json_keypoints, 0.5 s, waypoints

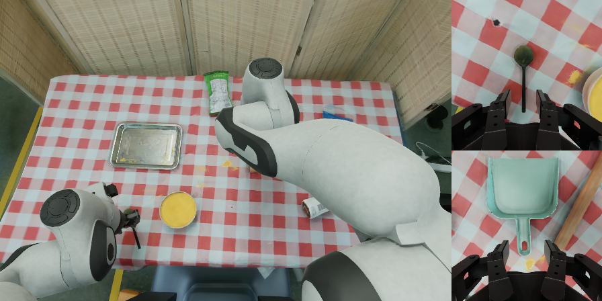R 595 -95 114, 0 0 -100, -81 -59 0, 48. L 298 270 82, 0 0 -100, 44 -90 0, 34. Camera 231 -25 878, 37 1 -93, 4 -100 1
{"right": {"points": [595.1, -95.7, 234.4, 622.2, -75.2, 114.5, 567.5, -115.1, 114.4]}, "left": {"points": [299.1, 269.7, 202.5, 310.5, 245.3, 82.4, 286.4, 293.9, 82.5]}}

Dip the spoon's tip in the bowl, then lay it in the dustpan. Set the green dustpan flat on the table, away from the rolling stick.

{"right": {"points": [597.6, -95.6, 215.8, 624.7, -75.0, 95.8, 569.8, -115.0, 95.8]}, "left": {"points": [300.8, 269.9, 184.6, 311.1, 248.0, 64.6, 289.4, 291.6, 64.7]}}
